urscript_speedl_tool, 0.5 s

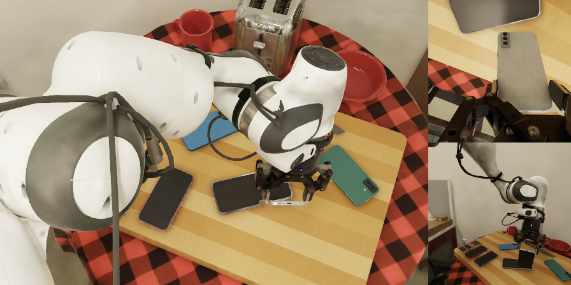R 139 954 401, -6 97 -24, 100 6 1, 72. Camera 1146, 0 88 48, 100 0 0

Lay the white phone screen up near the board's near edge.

speedl(in_tool([-0.127, 0.109, 0.053, 0.32, -0.87, 0.45]), a=5)
rq_move(163)
